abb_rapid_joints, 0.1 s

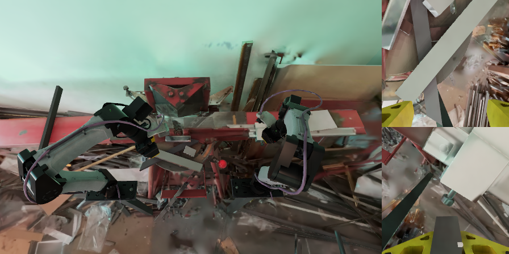R joints -24 76 47 -58 -8 -57, 203 -376 78, 10 9 -99, 56 -83 -2, 15. L joints -44 70 61 -67 18 21, 136 108 169, -5 -39 -92, -91 -35 20, 57. Camera -183 -44 919, 47 1 -88, -2 -100 -2
T_ROB_R: MoveAbsJ [-23.6,75.8,47.3,-58.2,-7.6,-57.4], vmax, fine, tool0;
T_ROB_R: g_MoveTo 15.0;
T_ROB_L: MoveAbsJ [-44.0,70.1,61.2,-66.9,18.3,20.6], vmax, fine, tool0;
T_ROB_L: g_MoveTo 57.3;

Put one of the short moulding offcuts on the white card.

T_ROB_R: MoveAbsJ [-30.5,79.8,51.7,-57.7,-8.7,-60.7], vmax, fine, tool0;
T_ROB_R: g_MoveTo 0.0;
T_ROB_L: MoveAbsJ [-46.7,73.5,62.9,-65.5,17.6,26.2], vmax, fine, tool0;
T_ROB_L: g_MoveTo 58.2;
